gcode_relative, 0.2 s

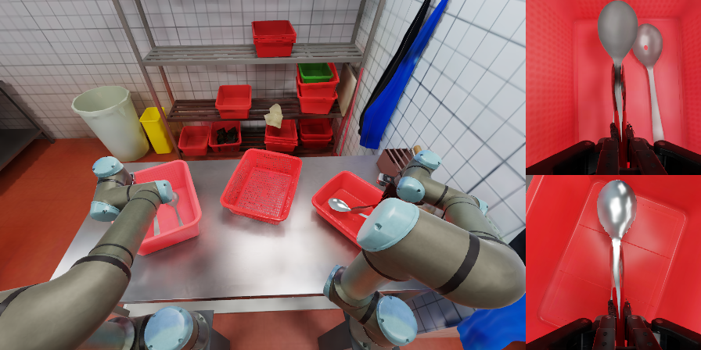R 431 -479 162, 7 12 -99, 87 -49 0, 9. L 434 548 192, 13 4 -99, 34 -94 0, 9. Camera -94 53 986, 66 -1 -75, -3 -100 -1

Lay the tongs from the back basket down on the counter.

T1 G91 G1 X0.0 Y0.0 Z0.0 A0.0 B0.0 C0.0 S0.0
T2 G91 G1 X10.8 Y-34.9 Z40.2 A0.0 B0.1 C-2.7 S0.0
